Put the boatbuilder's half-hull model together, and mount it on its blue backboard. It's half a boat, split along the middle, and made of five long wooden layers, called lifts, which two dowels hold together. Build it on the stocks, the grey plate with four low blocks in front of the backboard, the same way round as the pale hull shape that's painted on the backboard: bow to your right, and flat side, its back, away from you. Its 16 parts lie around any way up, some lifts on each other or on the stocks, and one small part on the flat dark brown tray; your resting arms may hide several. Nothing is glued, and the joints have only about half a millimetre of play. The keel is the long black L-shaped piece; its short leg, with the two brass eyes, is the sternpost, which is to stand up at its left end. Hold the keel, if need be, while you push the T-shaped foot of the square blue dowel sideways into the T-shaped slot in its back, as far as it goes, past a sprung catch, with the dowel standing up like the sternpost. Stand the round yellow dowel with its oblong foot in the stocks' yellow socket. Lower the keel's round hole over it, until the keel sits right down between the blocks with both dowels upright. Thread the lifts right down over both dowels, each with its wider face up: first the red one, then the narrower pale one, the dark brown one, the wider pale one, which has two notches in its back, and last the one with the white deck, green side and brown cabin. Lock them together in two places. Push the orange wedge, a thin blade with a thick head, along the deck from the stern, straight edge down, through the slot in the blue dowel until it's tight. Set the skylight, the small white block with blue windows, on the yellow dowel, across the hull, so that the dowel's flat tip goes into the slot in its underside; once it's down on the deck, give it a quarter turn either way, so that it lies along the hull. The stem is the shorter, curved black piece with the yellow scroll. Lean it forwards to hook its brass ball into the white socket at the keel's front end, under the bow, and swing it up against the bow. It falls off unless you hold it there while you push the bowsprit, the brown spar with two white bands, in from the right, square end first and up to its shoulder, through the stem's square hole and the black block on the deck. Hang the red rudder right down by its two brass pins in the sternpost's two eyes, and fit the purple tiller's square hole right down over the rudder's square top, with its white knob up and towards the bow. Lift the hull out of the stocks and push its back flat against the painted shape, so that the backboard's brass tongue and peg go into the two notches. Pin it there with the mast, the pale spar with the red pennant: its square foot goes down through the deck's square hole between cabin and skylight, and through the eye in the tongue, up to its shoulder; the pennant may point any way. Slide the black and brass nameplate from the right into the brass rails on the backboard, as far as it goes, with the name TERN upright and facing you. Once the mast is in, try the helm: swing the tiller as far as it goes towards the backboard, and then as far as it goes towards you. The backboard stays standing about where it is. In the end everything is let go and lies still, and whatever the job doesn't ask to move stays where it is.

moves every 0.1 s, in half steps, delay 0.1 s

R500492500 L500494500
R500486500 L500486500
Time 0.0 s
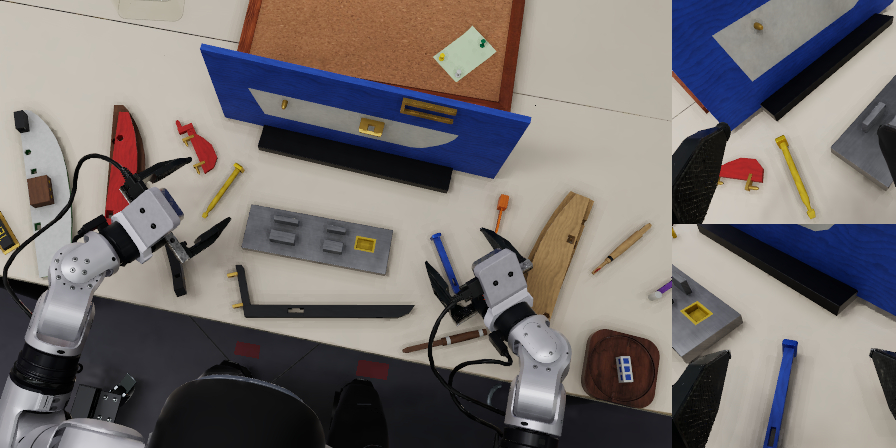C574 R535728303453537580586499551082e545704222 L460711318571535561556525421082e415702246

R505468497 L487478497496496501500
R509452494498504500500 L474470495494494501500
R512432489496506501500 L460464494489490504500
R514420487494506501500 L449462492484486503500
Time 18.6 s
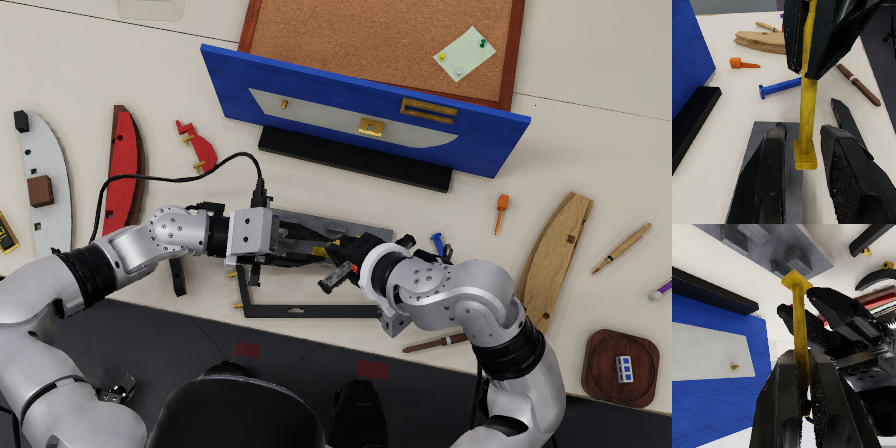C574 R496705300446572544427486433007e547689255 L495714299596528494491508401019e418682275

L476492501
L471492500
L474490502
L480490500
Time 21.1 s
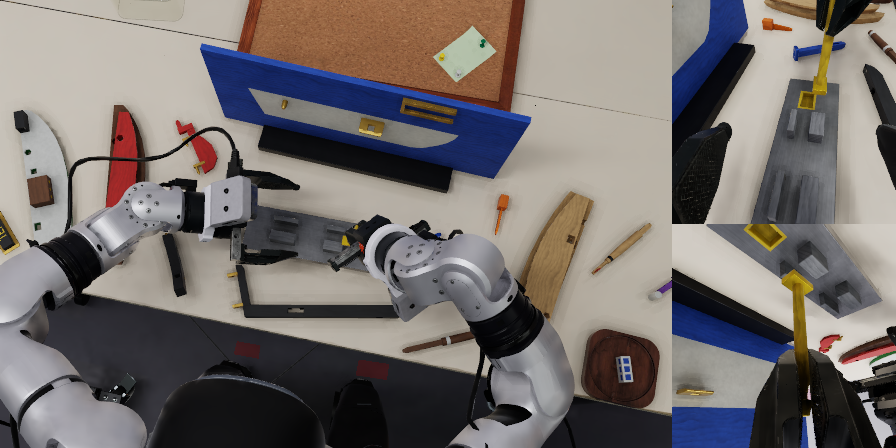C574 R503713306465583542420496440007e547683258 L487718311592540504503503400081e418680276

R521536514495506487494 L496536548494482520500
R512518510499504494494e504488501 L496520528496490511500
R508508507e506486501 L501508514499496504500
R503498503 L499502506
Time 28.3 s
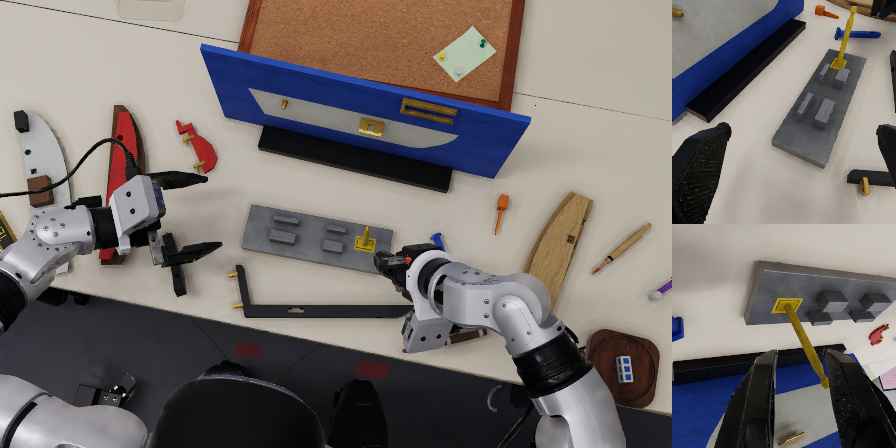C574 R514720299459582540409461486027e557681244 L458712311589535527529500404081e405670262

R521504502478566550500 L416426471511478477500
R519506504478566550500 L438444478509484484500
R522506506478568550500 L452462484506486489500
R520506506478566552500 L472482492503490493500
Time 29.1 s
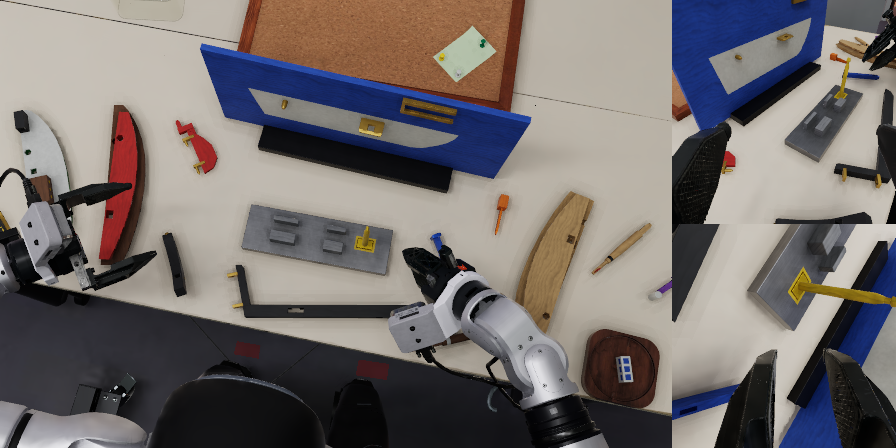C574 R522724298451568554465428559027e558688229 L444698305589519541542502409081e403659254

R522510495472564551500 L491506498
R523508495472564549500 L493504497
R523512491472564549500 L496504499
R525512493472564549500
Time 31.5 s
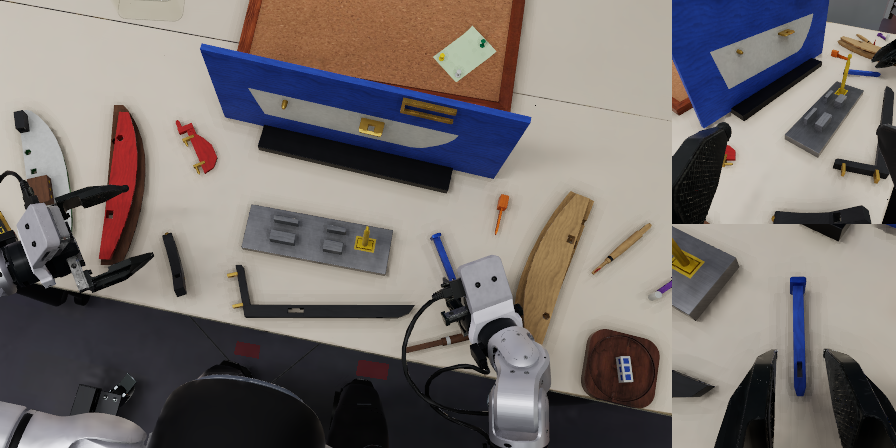C574 R536731294472565571594502535027e545704220 L443699305588521542543501410081e403659254

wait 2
R498510511502502500500
R496520519
R495524524503502497500
R497516517
R497512515
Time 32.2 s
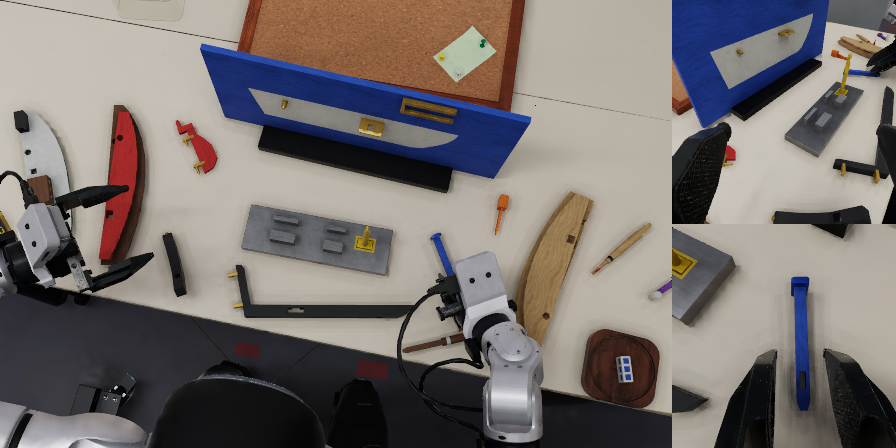C574 R535735296473565571594502534027e544705222 L443699305588521542543501409081e403659254

R499508516
R497510517
R497508515
R495508515
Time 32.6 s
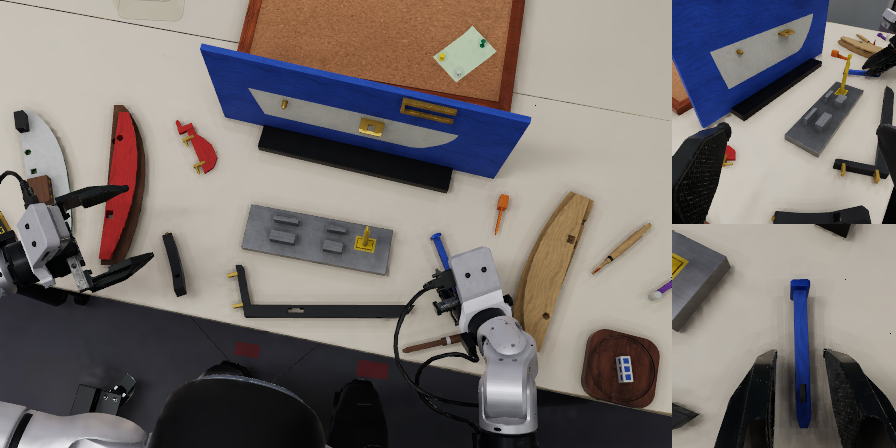C574 R534737298473565571594501534027e543705223 L443699305588521542543501409081e403659254

R495508515
R497508513
R500504510
R500500508
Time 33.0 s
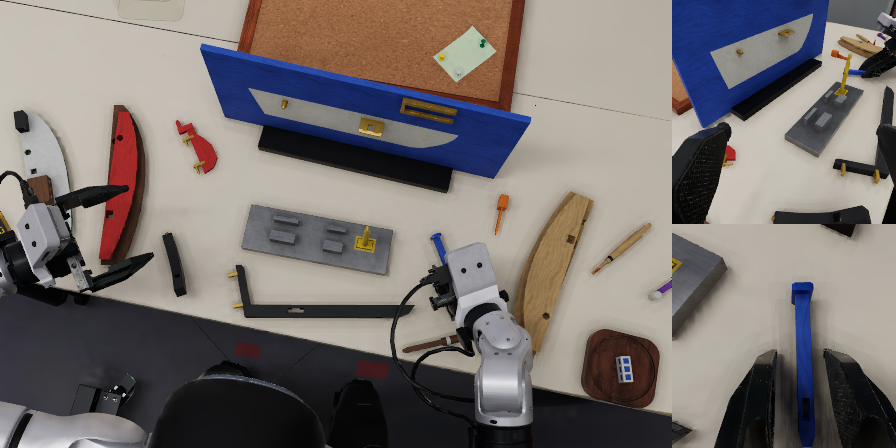C574 R534738300473565571594501534027e543706224 L443699305588521542543501409081e403659254

R499498506
R499496504
R499496504502500498472
R499496504502500498472
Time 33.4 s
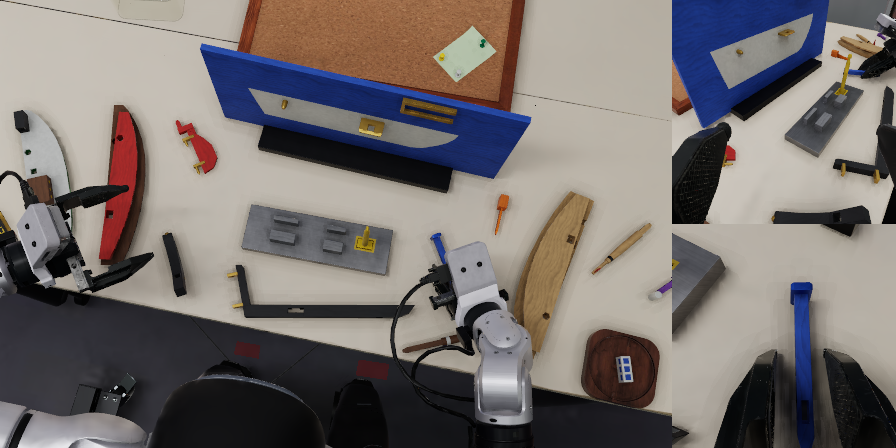C574 R534738300473565571594501534021e542706225 L443699305588521542543501409081e403659254

R499496504502500500486
R498498502500500500493
R500498502500500500493
R500500500500500500493
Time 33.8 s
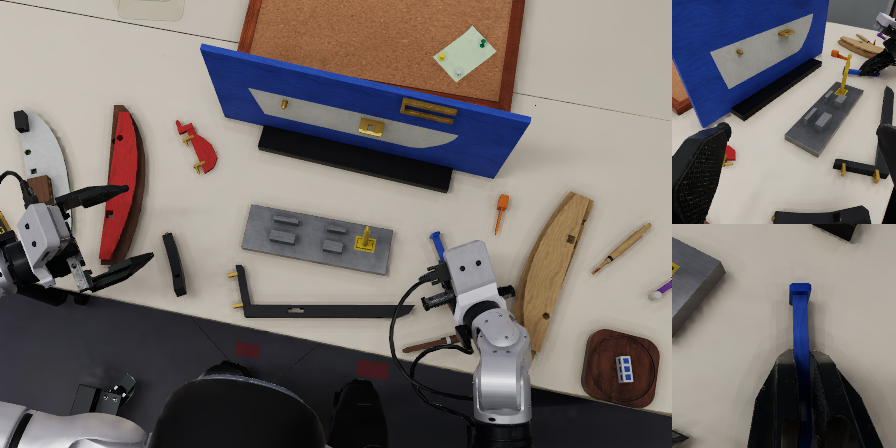C574 R534738301474565572594500534008e542706225 L443699305588521542543501409081e403659254

hold
hold
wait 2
R500494498 L514514499497506505460
R500486498 L529530500494512511460
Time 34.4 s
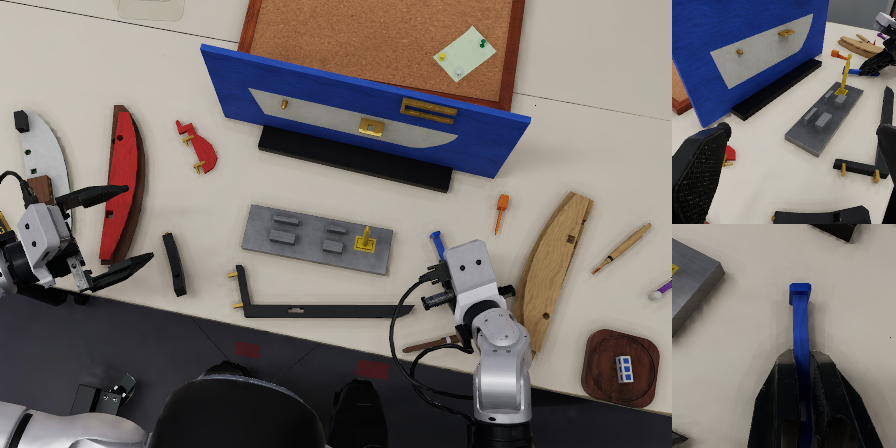C574 R534738301474565572594500534008e543706225 L443699304589521541542501409074e403659254

R504468491 L545550501490518521469
R509454484 L554560503487522527488
R511434475502500502493 L565568488484524548500
R510424469501498504493 L572570472483524565500
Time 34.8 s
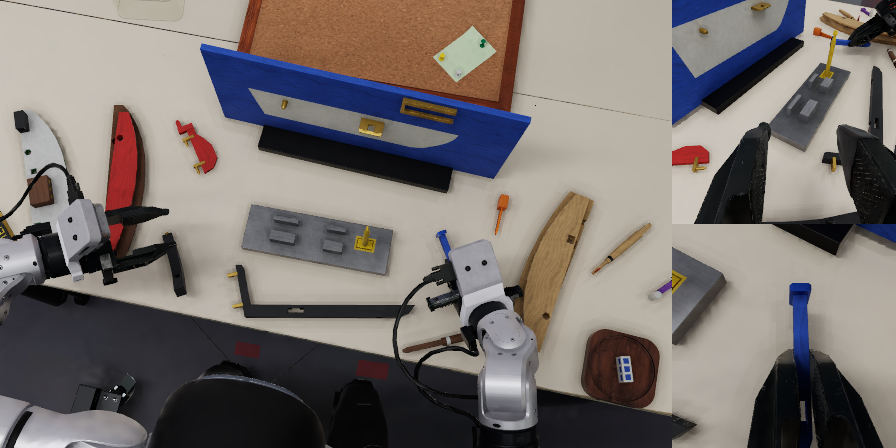C574 R535732299475565572594498534008e544705224 L452707304590533530532499405036e403662256

R524400448 L575566447482522579500
R534386429501498504493 L572564434483518583500
R536386429 L569564428485520585500
R530394438498502502493 L564568425485524585500
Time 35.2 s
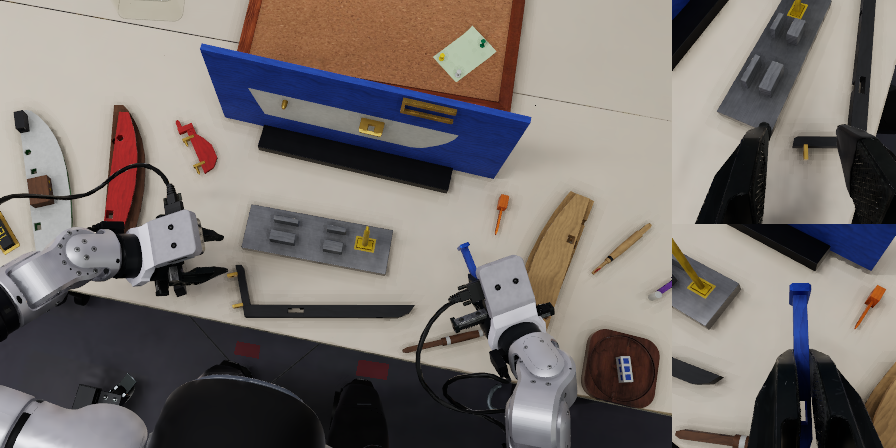C574 R540715290474564573594498535008e550699222 L467717297571569514518501402036e406663262

R519422455 L541560434490524578500
R513444466497504503493 L518552439492522569500
R506474480497504505493 L497540456495516552500
R504488491 L500524471498514537500
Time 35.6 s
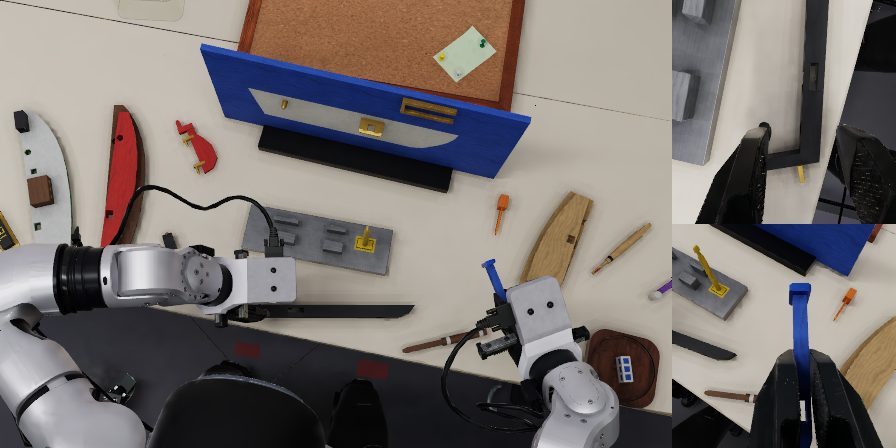C574 R543702283475564573594498534008e555693221 L477726286539592501501500400036e420671279

R501500496 L496512489501506522500
R503502497 L497502497500502510500
R503502497 L497498503
R503502497 L500496502
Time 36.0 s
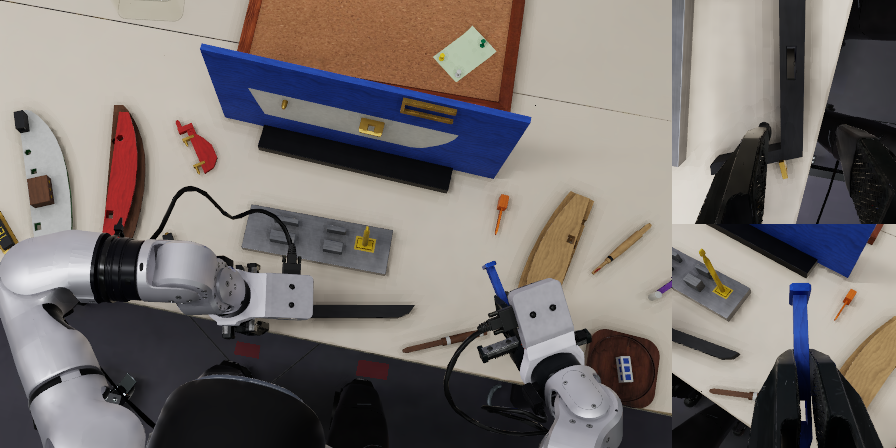C574 R543701283474564573594499534008e556691220 L476729283526597499498499400036e427673284

R503502497 L503496503
L503496503
L502496502
hold
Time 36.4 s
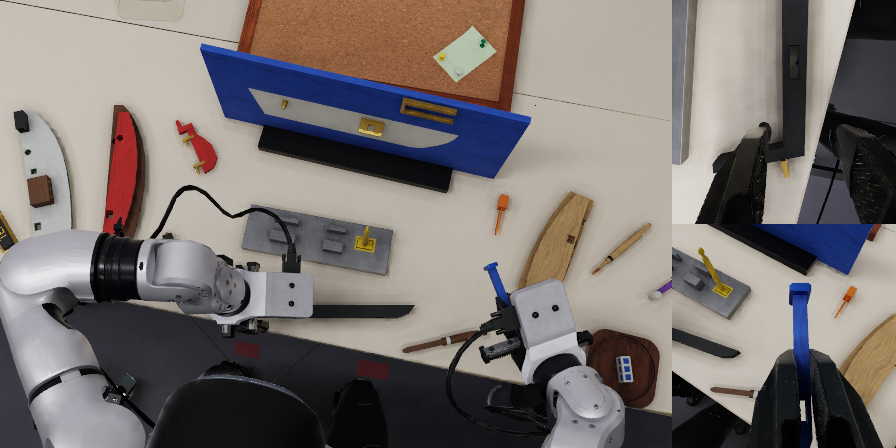C574 R544701282474564572594500534008e556691220 L476728283526597499498500400036e427673284

hold
hold
hold
L507514503
L509526506500502502500
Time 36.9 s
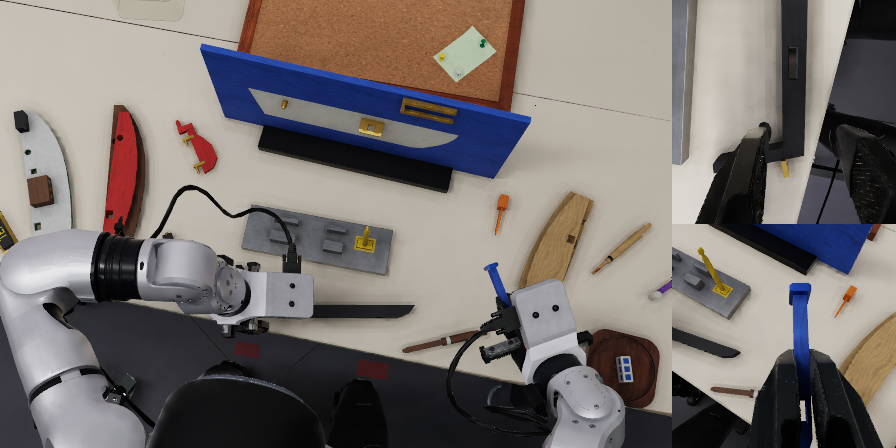C574 R544701282474564572594500534008e556691220 L477728283526597499498499400036e427673284

L510534510
L504524509
L503522505
L502520502
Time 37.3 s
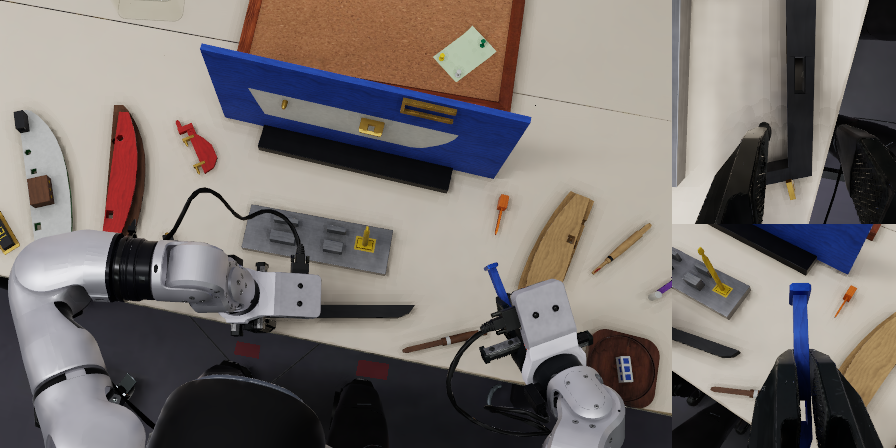C574 R544701282474564572594500534008e556691220 L478732284525597499497500400036e429675284

L504522501e507502503
L502520502e505500503
L504520501
L504518501
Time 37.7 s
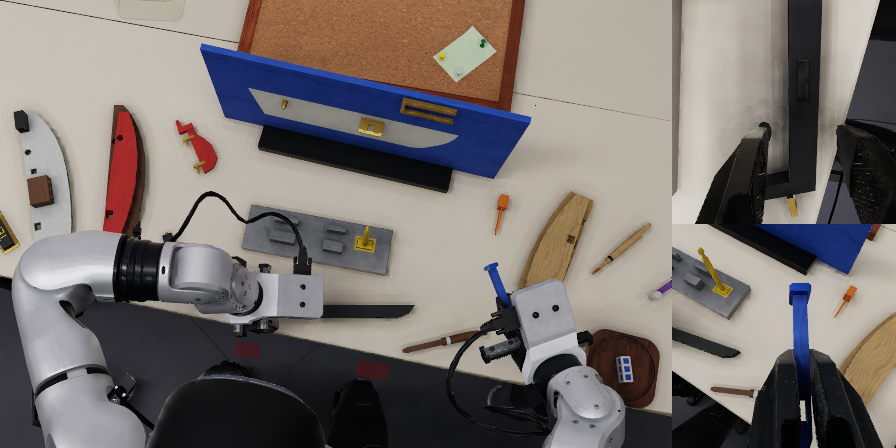C574 R544701282474564572594500534008e556691220 L479736284525597499497500400036e430676284

L504516501
L500510500
L500506500
L498504500
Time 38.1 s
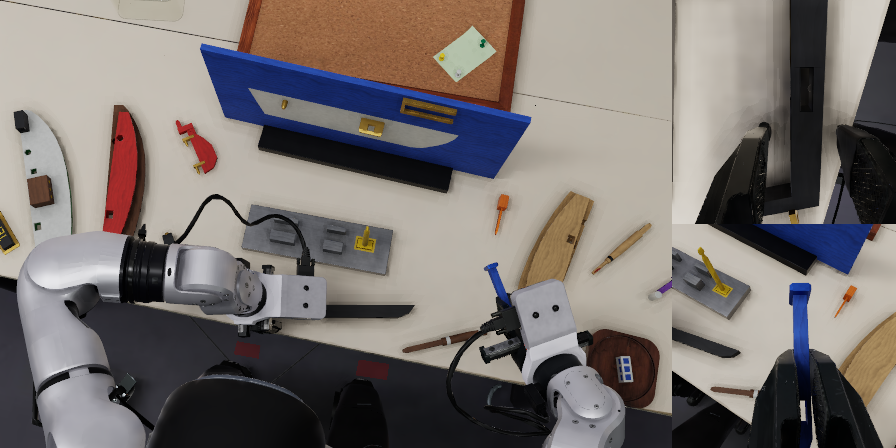C574 R544701282474564572594500534008e556691220 L480737284525597499497500400036e431677284

L498504500
L498504498498498500464
L498504498500498500464
L500502500500500500478
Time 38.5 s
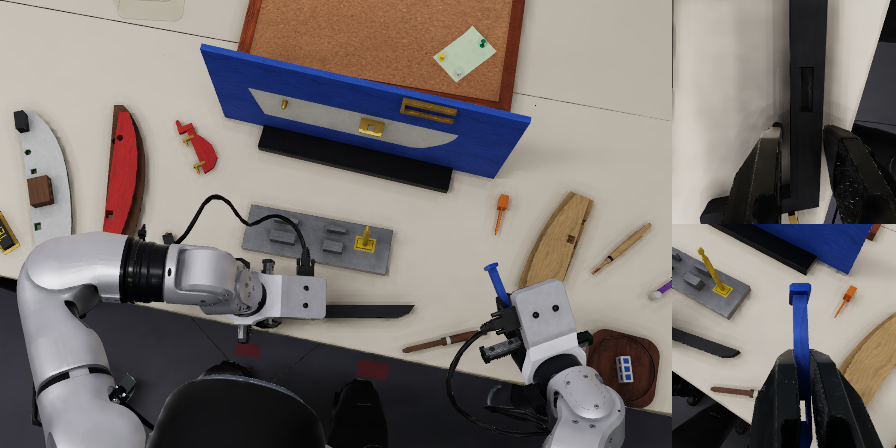C574 R544701282474564572594500534008e556691220 L480738284525597499497500400019e431677284

L500502500500500500485
L500502498498500500485
L500502500500500500485
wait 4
L500494498
L499488496
L502474498501504496490
L506462501504508491490
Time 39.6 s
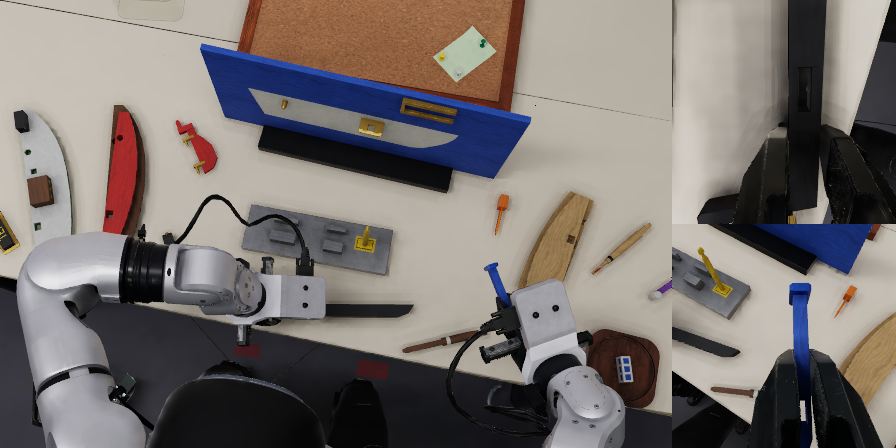C574 R544701282474564572594500534008e556691220 L479737284525597499498500400016e431676284

R493502508505490493493 L510450508507512486490
R486502513508480488493e508476472 L518442506508516482490
R476502521514468481493e509468467 L528446518516532468490
R465498528518458480493 L538452527523546456490
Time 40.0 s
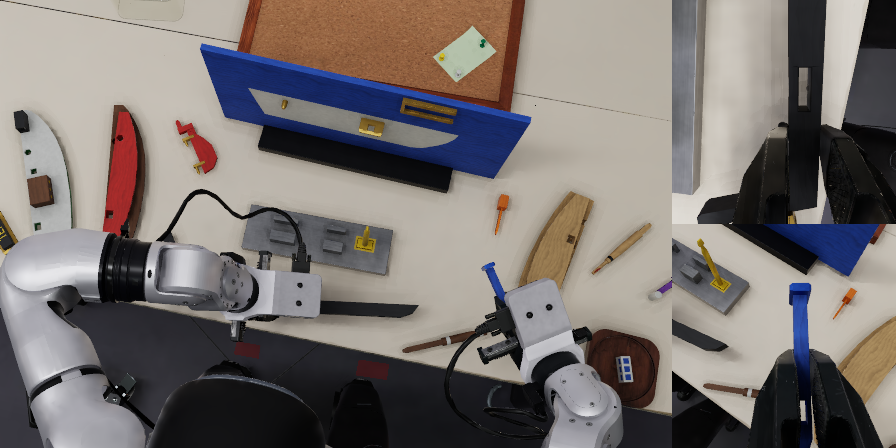C574 R543702283474565571592494539008e557689217 L480729285533595500491503400016e427672283

R451502531525446474493 L541460538530556449490
R449506531529436465493 L544462534531562446490
R447510528532430460493 L538464535532564448490
R449512527534428458493 L530466535533564452490
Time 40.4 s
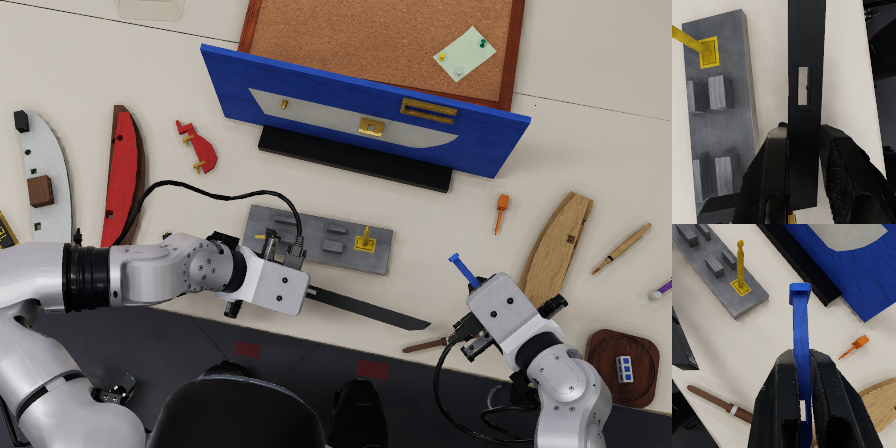C574 R536703287461561569572474564008e558685215 L486723291559581499467523409016e419670279

R450514525536428458493 L529462533533564452490
R452514525538428457493 L523462532535562454490
R453518520536430458493 L522458526534556456490
R454522516536430458493 L513462524531546463490
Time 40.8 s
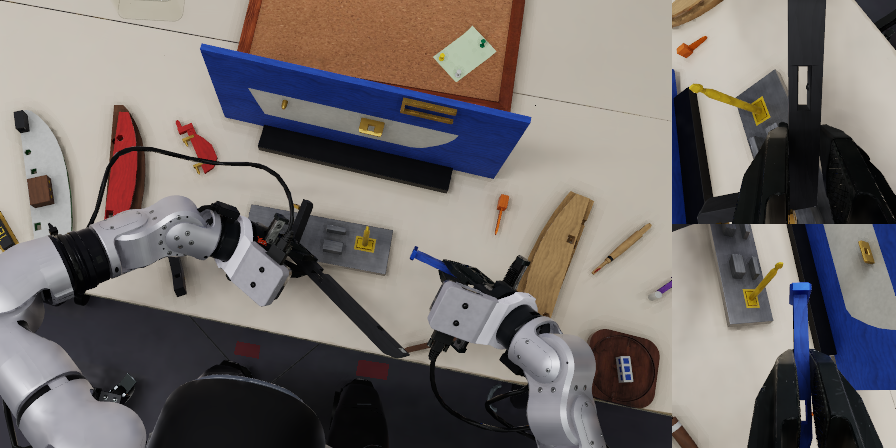C574 R528705293447558562532445577008e559684219 L491719296577562487447550431016e419674278

R453524512534428458493 L508468517523534473490
R453526508532428458493 L505474513518524478490
R452526506532428456493 L502482510510512488490
R454526506532430456493 L504486507505504493490
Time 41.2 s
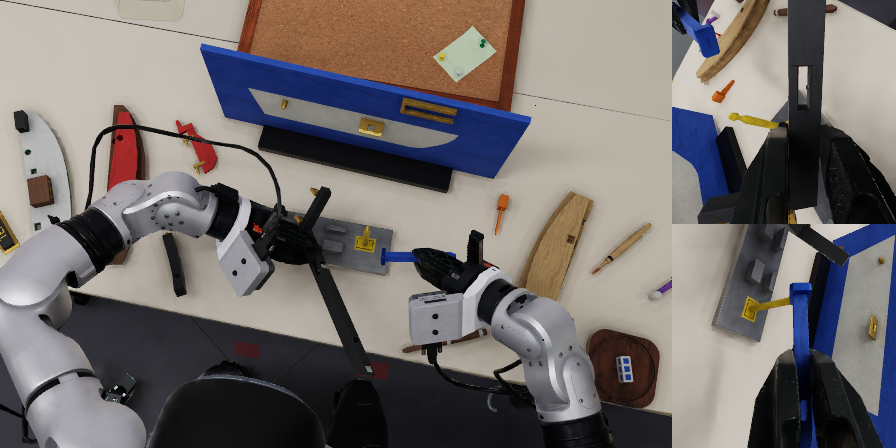C574 R520708296438559551485427567008e559686228 L492715298582552478444566450016e423678280

R457524507532430456493 L503488505
R457524507532430458493 L505488503
R459524507532428458493 L505488503
R459524507532428458493 L505488503
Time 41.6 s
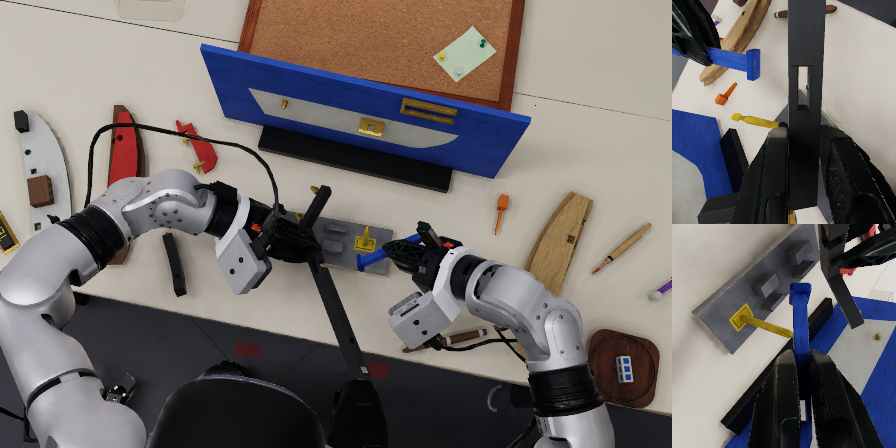C574 R512711299435566537444425536008e556687239 L492715298582552477444567451016e424678280

R460514504527438464493 L503490505
R460506502520450469493 L503492503
R465492499512470481493 L503494503
R469484500506486491493
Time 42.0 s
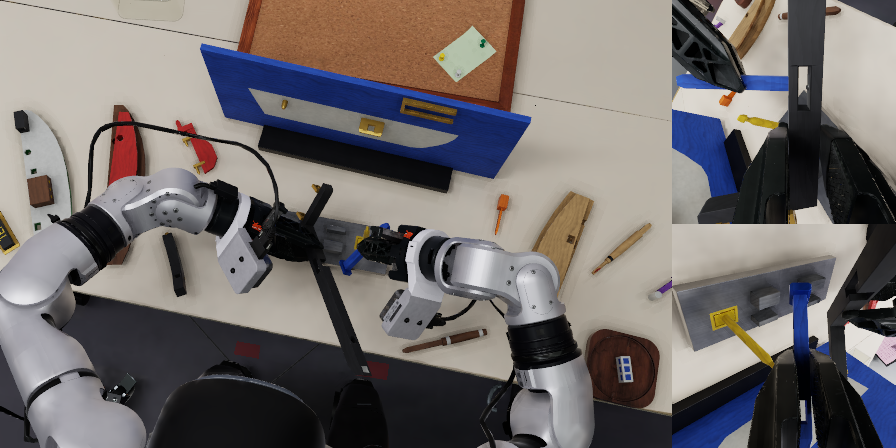C574 R505712300438574526423436502008e552686250 L493714299583551477445568452016e424678281

R479484498
R480482500
R486486501
R488486503
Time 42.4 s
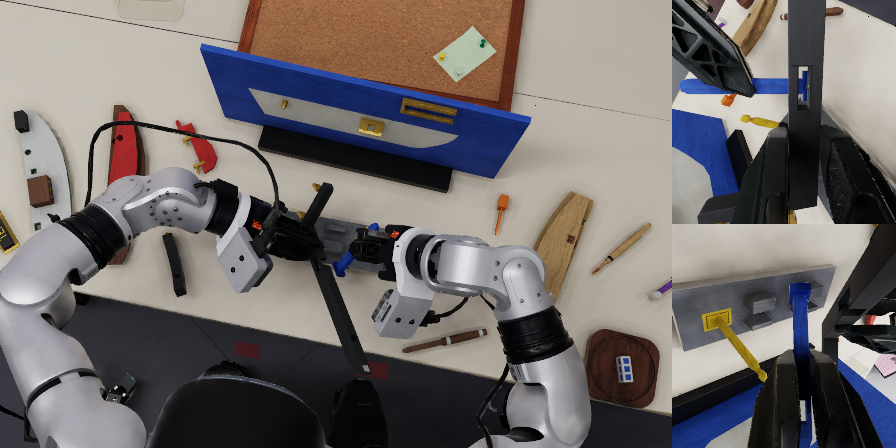C574 R504712300441577525421439500008e551685252 L493714299583551478445568451016e424678281

R490486502
R490486502
R492490502
R494494501
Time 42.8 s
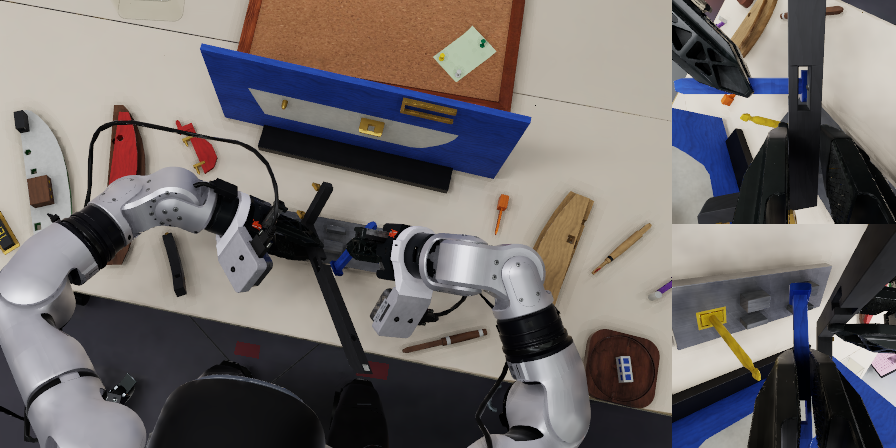C574 R503711300440576525421438498008e551685252 L493714299583551478445568451016e424678281

R498496500
hold
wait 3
R498498498494506501493
R495496497490510502493
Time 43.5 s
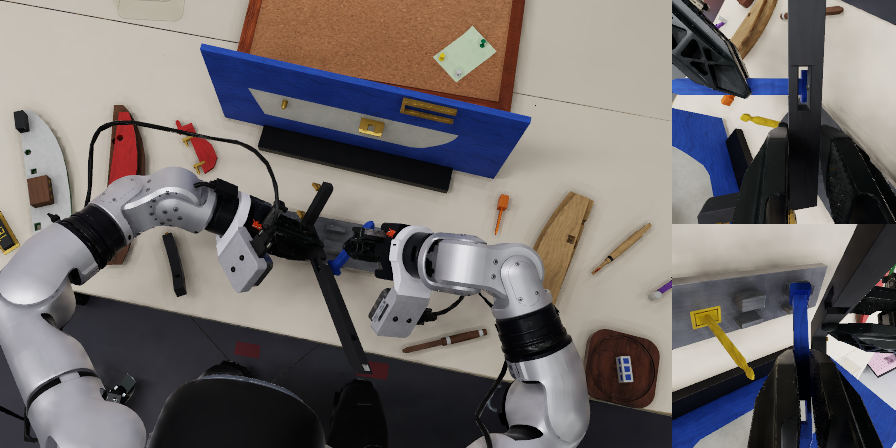C574 R502710300439576525422438498008e551685252 L493714299583551478445568451016e424678281

R493496495490508502493
R495498497494502501493
R496500499
R498500498
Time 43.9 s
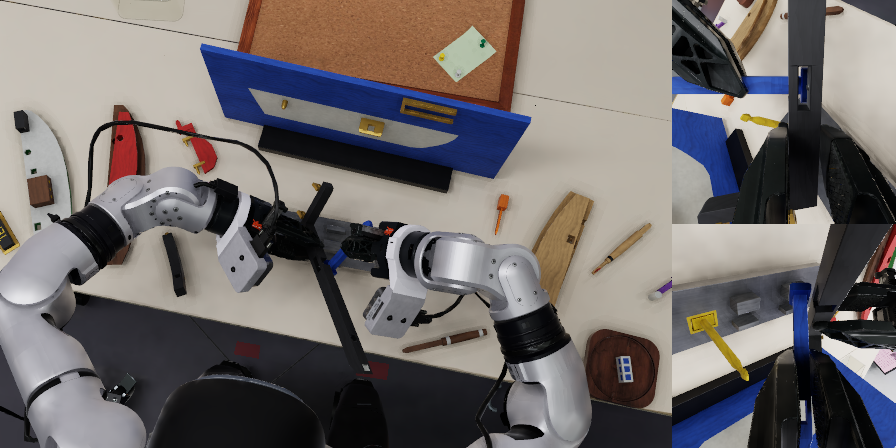C574 R501709300439576524422437503008e551685252 L493714299583551478445568451016e424678281

hold
hold
hold
hold
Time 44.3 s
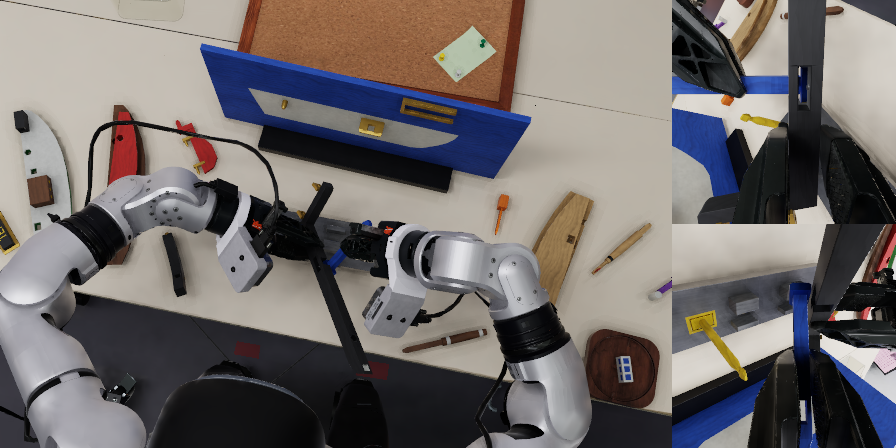C574 R501709300439576524422437503008e551684253 L493714299583551478445568451016e424678281

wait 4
R500500498
R498500498500500498493
R496500499
R496500499
R496496499
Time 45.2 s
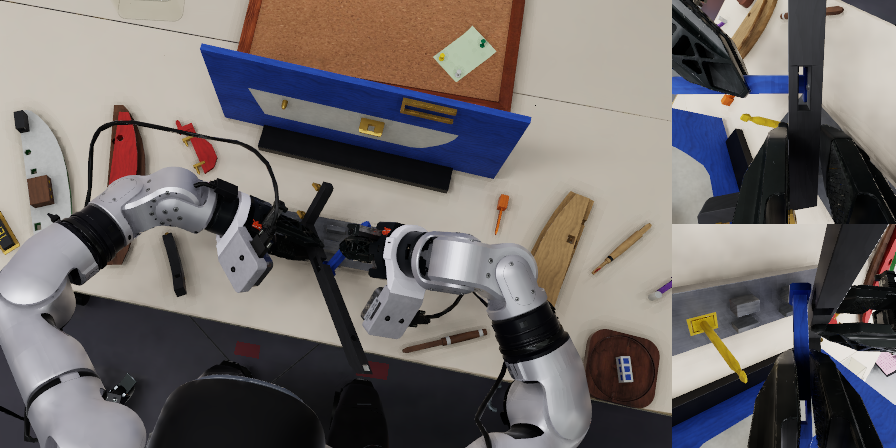C574 R501709299440577524422438503008e551684253 L493714299583551478445568451016e424678281

R494494499
R494496499
R492496500
R490494500
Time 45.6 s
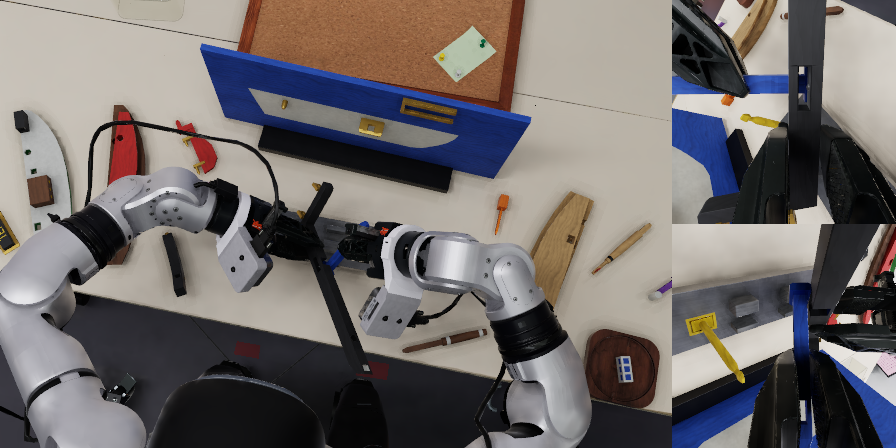C574 R500709299441577524421439504008e551684253 L493714299583551478445568451016e424678281

R488490501
R486488501
R484488499
R482486500
